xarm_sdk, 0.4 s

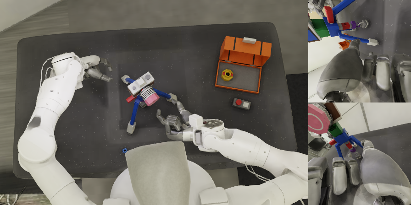R 391 -51 190, 90 44 3, 40 -83 38, 55, tips -53 -65 199, -51 -129 198, -23 -77 97, -4 -81 91, 15 -88 82. L 549 160 146, -41 -58 -70, 81 11 -57, 58, tips -50 65 200, -50 135 199, -21 75 100, -1 76 94, 18 83 84. Camera 75 26 1538, 24 -2 -97, -10 -100 0
right.set_servo_cartesian([391.5, -50.6, 189.8, 86.0, -67.5, 119.9])
right.set_gripper_position(492)
right.move_thumb(-53.3, -65.0, 198.7)
right.move_index(-50.5, -128.9, 197.6)
right.move_middle(-23.1, -77.5, 96.9)
right.move_ring(-3.6, -80.6, 90.8)
right.move_little(15.4, -87.6, 81.9)
left.set_servo_cartesian([549.3, 159.8, 146.1, -141.0, 25.2, 116.7])
left.set_gripper_position(502)
left.move_thumb(-50.0, 65.2, 199.9)
left.move_index(-49.5, 135.2, 199.5)
left.move_middle(-20.6, 75.3, 100.4)
left.move_ring(-1.0, 76.0, 94.3)
left.move_little(18.2, 82.8, 84.4)

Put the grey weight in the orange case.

right.set_servo_cartesian([394.3, -32.9, 176.8, 95.0, -75.2, 110.8])
right.set_gripper_position(512)
right.move_thumb(-53.3, -65.2, 198.7)
right.move_index(-50.4, -128.6, 197.6)
left.set_servo_cartesian([549.3, 159.9, 146.0, -141.0, 25.1, 116.7])
left.set_gripper_position(498)
left.move_thumb(-50.0, 65.1, 199.9)
left.move_index(-49.7, 135.7, 199.5)
